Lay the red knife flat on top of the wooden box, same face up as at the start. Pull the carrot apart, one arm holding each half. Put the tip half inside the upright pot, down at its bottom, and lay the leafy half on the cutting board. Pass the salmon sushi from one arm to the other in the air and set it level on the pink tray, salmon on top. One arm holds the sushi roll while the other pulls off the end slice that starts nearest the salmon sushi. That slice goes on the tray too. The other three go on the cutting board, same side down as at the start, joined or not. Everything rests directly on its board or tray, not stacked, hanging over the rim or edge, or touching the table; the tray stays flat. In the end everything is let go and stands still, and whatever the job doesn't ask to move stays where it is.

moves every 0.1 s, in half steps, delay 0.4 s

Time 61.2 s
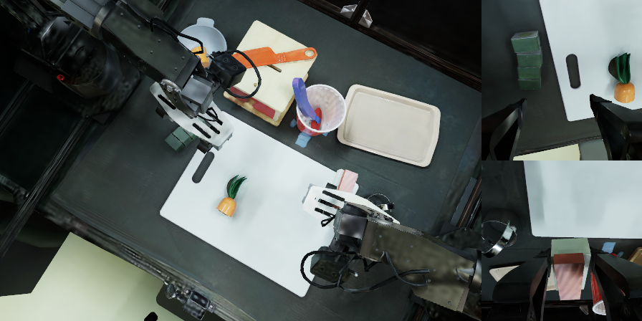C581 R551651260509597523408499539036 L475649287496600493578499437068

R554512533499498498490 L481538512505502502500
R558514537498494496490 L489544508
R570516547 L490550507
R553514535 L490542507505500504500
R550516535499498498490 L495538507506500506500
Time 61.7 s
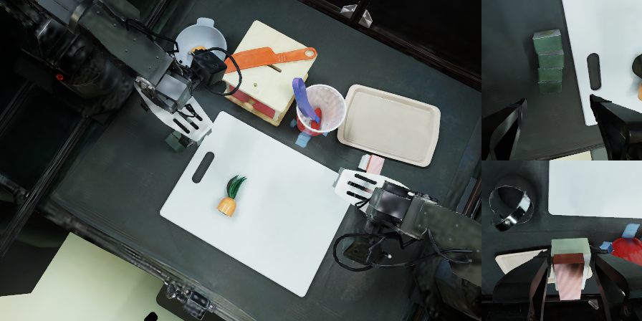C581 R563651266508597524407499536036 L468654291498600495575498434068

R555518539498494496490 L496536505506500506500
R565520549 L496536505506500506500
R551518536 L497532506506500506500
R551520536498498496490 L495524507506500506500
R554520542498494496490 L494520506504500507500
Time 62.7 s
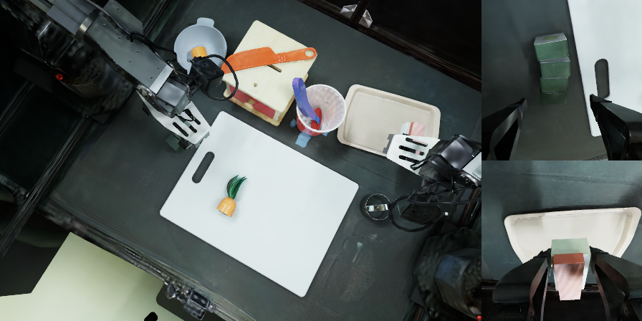C581 R587653285507596526405499530036 L467660291499600495575497434068

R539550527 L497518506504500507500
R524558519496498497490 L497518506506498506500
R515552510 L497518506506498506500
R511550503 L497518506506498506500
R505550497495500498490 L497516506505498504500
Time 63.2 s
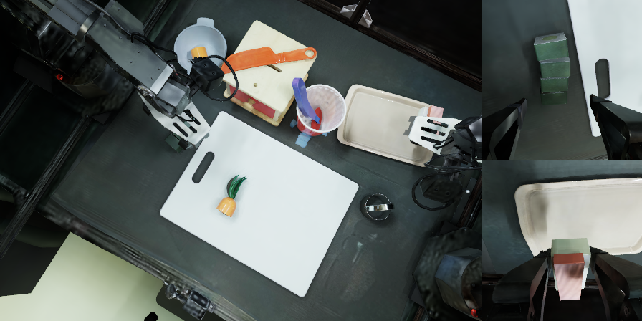C581 R597658293507596526404499529036 L467660291499600495574497433068

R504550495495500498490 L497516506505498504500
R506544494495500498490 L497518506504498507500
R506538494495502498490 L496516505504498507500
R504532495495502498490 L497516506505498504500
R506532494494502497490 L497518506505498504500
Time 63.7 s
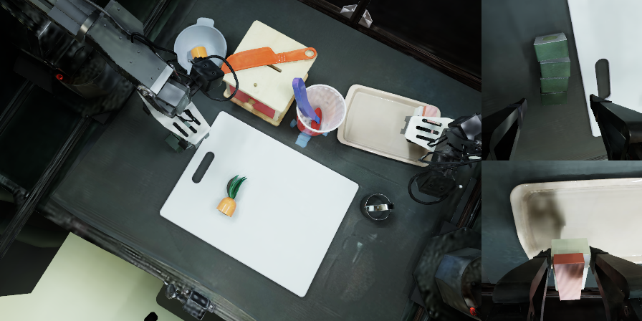C581 R598666295506596526404498527036 L467660291499600495575498433068

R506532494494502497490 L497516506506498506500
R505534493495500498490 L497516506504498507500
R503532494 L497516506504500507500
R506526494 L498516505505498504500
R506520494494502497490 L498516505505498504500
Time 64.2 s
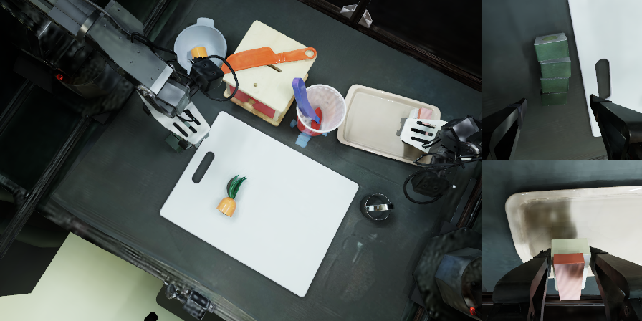C581 R598670295506596526404499528036 L467661291499600495575498434068

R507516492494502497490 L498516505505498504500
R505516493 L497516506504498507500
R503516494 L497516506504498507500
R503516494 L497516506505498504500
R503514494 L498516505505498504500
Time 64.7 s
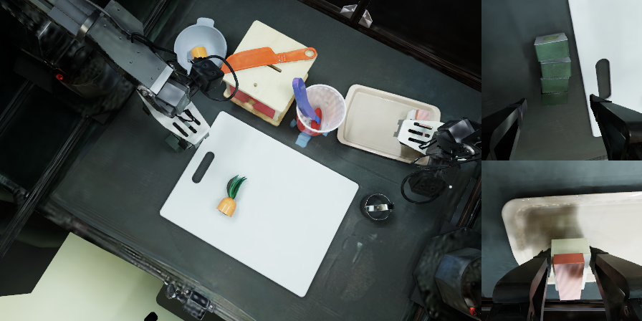C581 R598672295506596526404498528036 L467661291499600495575498433068

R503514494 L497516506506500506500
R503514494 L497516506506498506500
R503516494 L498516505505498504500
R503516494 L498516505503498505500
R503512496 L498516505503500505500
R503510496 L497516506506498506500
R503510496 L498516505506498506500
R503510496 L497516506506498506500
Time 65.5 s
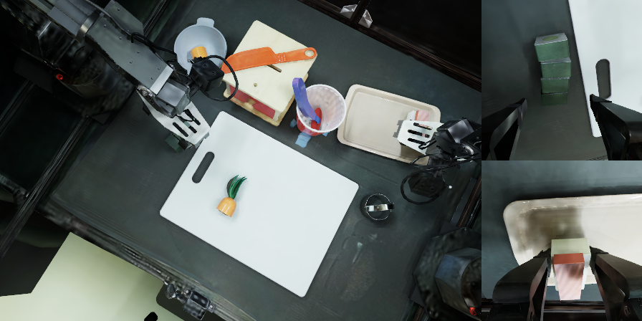C581 R598672295506597525404499528036 L467661291499600495575498434068

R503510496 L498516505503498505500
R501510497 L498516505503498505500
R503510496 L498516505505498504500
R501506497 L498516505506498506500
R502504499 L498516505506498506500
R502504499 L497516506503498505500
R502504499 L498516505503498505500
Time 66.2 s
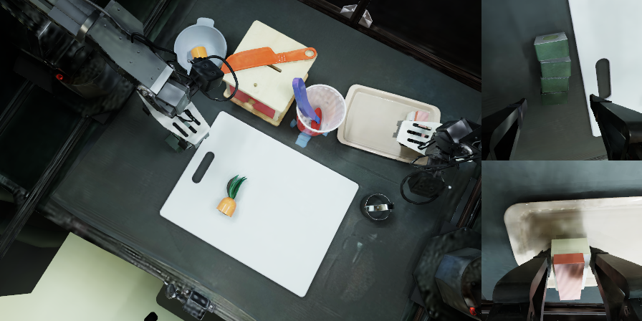C581 R599673294507597524404499528036 L467661291499600495575498434068

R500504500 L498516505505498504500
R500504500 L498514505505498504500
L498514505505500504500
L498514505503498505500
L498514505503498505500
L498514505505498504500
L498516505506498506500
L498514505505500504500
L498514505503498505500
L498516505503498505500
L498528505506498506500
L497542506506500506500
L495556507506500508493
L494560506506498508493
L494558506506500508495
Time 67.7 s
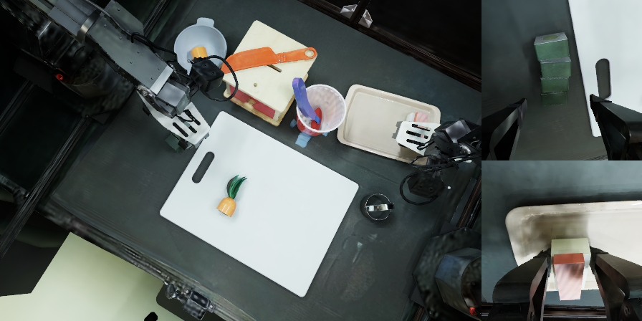C581 R599674294507597523404500528036 L467661291499600495575497434068

L494550506506500508500
L494544506506500506500
L492536506506500506500
L490534507504500507500
L490534507505500509500
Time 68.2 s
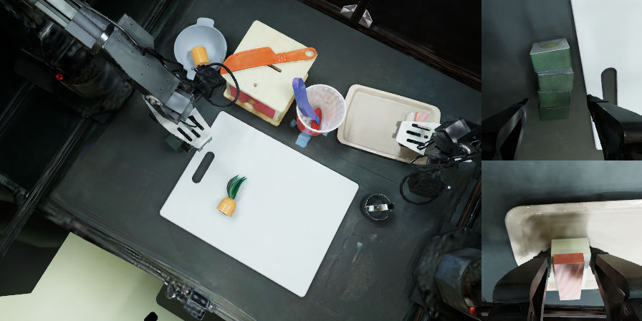C581 R599673294507597523404500528036 L467669291498600496575499434062

L490536507506500508500
L491536509506500508500
L493532508506500506500
R501500497500500500520 L492526506506500506460
R502500499500500500520 L491522509506498506460
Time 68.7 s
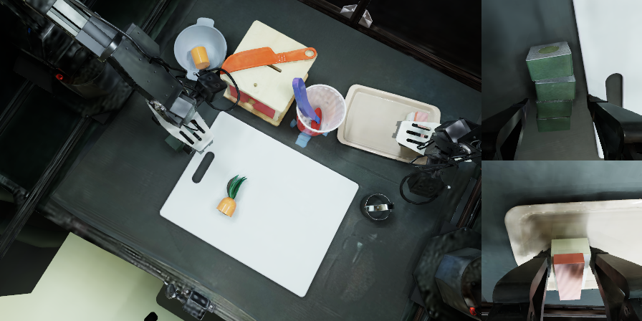C581 R599673294507597524404500528036 L467673291497600496575500433062

R500500500500500500517 L490518507504498507460
L490518507504498507465
L490518507504498507465
L491518509506500506465
L491518509506500506490
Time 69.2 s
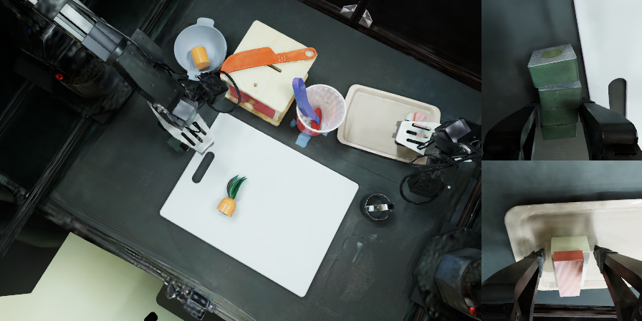C581 R599673294507597524404500528054 L467674291497600497574500433037

L490518507504498507490
L490518507504498507490
L491518509504500507490
L491518509506500506490
L491518509506498506490
L491518509506498506490
L490518507504498507490
L490518507504498507490
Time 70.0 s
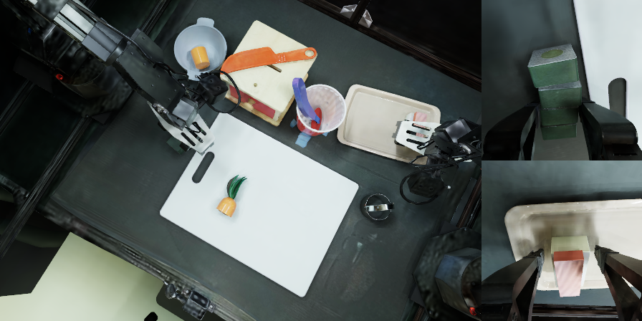C581 R599673294507597524404500528054 L467674291497600497574500433037

L491518509506498506490
L491518509506498506490
L490518507504498507490
L491518509504498507490
L491518509504500507490
R500486496 L491518509506500506490
R499474494 L491518509506498506490
R496446488 L491518509506498506490
R492428484 L491518509504498507490
R491438487 L491518509504498507490
R486440478 L491518509506498506490
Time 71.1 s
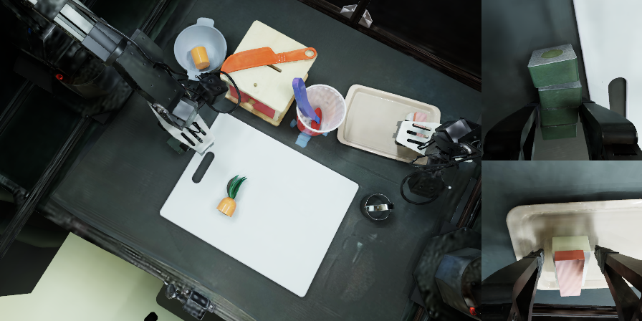C581 R599672294508597523404501529054 L467674290497600497574500433037

R481436469 L491518509506498506490
R481444469503498501500 L491518509504498507490
R477452460 L491518509504498507490
R473456449504498500500 L491518509506498506490
R470458439 L491518509506498506490
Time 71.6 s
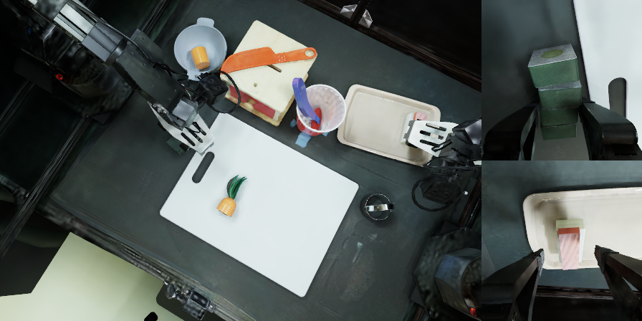C581 R598659289508597523404501529054 L467674290497600497574500433037

R470464430503496496500 L491510509504498507490
R472468426 L491502509504498507490
R471470425501498497500 L493494508503498505490
R481482442 L497494506
R482484444500498496500 L502478504
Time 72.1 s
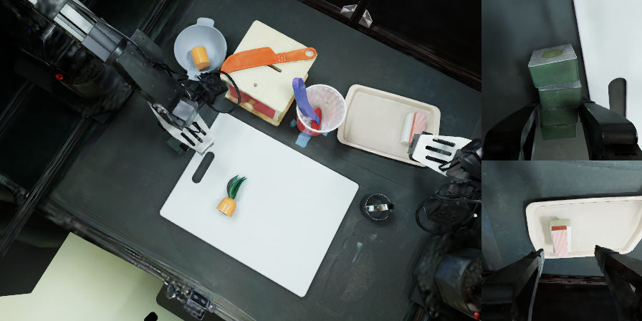C581 R592648279507596527404499529054 L467674291497600497574500433037

R476480438 L504464503
R468476427502496495500 L507452501
R477484449 L505468502
R471484454 L517470493
R465480451504500498500 L530468484
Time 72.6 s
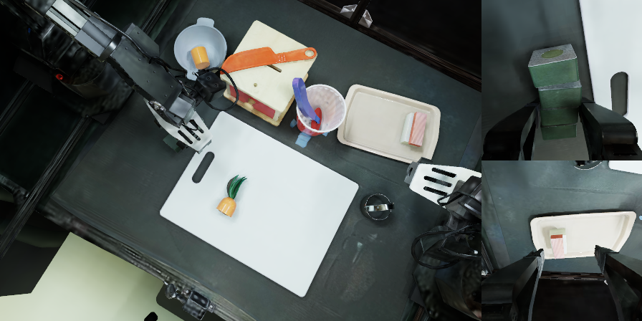C581 R587641266508595529405499530054 L466669291495600497574502433037

R453478441 L537464480
R449484443504496498500 L549474472
R447490447504498495500 L559484462504496503490
R445492448504498495500 L567486455
R461496464 L548496470
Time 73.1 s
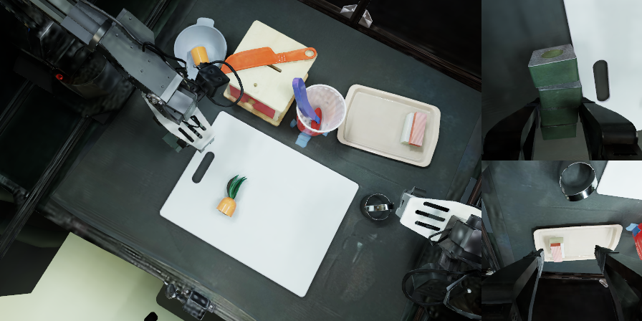C581 R580637254509594531405499530054 L470659289496600496574501433037

R459500470502498499505 L549498469
R454504468504500498505 L558496465
R440506459 L570494456501496502490
R455504467 L553498467
R451508472502496499500 L552502466
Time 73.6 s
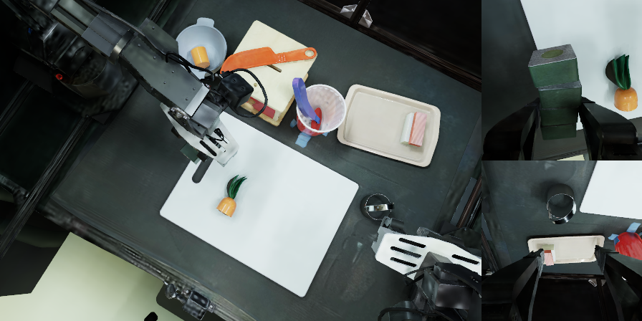C581 R570636245511593534405500530056 L481654281496600496575500434036

R442514472504498498500 L561502461
R432518466 L570500454
R447512474 L553504463
R445516477503498501500 L553508463503494501490
R436524477504500500500 L561510457503490501490
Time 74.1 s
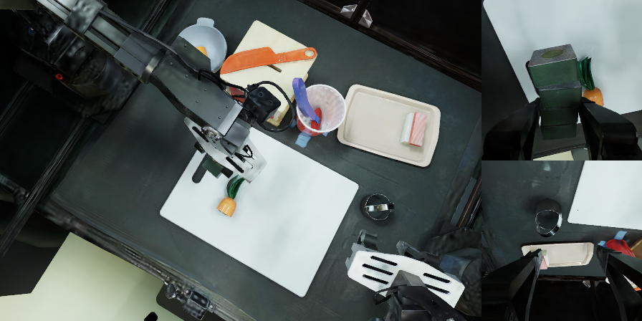C581 R560638239512592536405501530059 L493651273497600496576500435036

R425528474 L569512450503490501490
R444520480 L551512464501492502490
R442520481503496501500 L547514464501488502490
R434524478504498500500 L553514458501482502490
R422530473 L559518453503480501490
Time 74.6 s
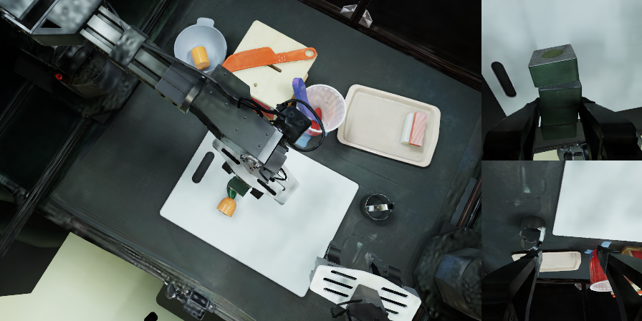C581 R547642234514591538405501531059 L506650263497600496578500438036

R440522477 L544516463503486501490
R440518489503502501500 L530526475503490501490
R430518496504506503500 L525538482501490502490
R425518499504508503500 L525544482501490502490
R428514518501512502500 L519552488500492500490
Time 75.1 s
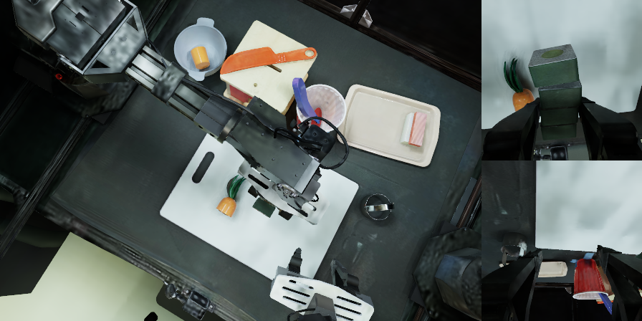C581 R534648230515590540405502530059 L516651255497600495584500446036

R435508535501518502500 L511554494
R446504544501520502500 L506554499
R463498533499514503500 L499548503
R478502523499510503500 L499546503
R486510521499506503500 L499548503
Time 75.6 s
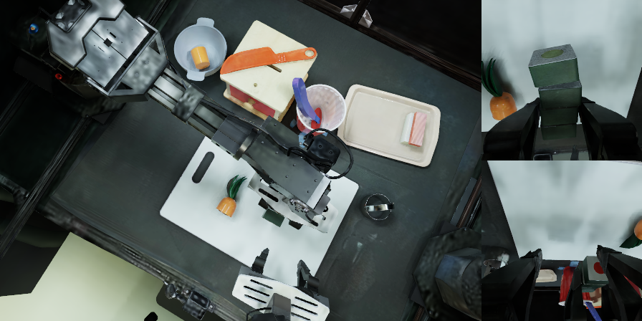C581 R519653231517589541407501537059 L520658251498600495587499450036

R491510521 L499550503
R491508521499506503500 L499546503
R491504516500504504500 L499540503
R490500512 L499532503
R493502508 L497532504
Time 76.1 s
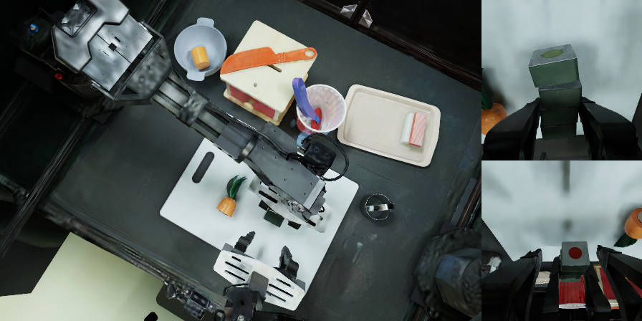C581 R515656237521589540410502544059 L520665251498600494587499451036

R498504508 L497532504
R500506509 L497534504
R503506510 L497532504
R506504508 L497526504
R506500506 L497522504
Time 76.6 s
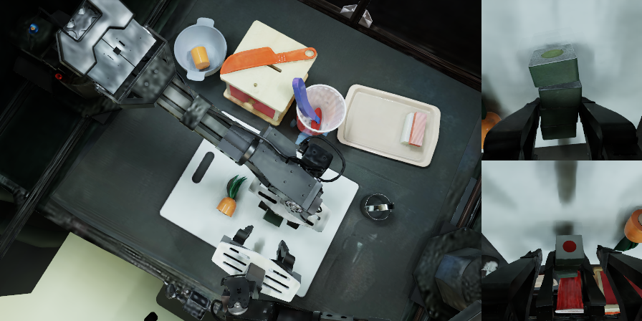C581 R514659239521589540411501545059 L520669251499600494587499451036

R505498504 L497520504
R505498504 L497520504
R505498504 L497518504
R503496505 L497518504
R505496504 L497516504
